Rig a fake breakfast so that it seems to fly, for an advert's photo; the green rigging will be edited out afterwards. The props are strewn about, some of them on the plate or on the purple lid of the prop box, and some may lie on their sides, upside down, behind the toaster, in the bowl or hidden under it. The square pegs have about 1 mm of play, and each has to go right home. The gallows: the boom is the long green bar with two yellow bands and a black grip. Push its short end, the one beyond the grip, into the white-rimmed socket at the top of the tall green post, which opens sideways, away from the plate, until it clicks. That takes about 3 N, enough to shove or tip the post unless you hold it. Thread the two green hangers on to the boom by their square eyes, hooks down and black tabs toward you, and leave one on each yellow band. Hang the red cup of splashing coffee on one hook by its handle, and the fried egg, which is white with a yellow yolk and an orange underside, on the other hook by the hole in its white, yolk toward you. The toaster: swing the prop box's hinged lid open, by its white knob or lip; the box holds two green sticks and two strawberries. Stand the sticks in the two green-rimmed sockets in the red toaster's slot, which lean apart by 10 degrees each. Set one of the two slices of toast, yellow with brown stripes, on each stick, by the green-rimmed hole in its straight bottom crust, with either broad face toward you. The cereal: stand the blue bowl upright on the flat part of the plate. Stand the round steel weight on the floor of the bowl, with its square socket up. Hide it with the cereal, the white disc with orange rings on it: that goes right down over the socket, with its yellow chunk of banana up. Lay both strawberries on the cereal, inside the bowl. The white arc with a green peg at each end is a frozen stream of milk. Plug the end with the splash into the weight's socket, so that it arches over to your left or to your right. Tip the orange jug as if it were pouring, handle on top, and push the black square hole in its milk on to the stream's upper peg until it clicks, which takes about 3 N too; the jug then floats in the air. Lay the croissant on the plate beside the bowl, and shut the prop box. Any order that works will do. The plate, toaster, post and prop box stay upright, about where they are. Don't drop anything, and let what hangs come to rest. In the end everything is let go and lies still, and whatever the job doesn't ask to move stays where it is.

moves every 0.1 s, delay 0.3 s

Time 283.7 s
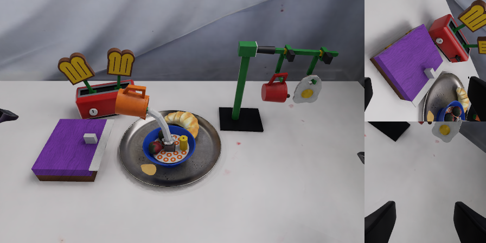C543 R579577317502565576584458533059 L420577321502564576551433555097

done
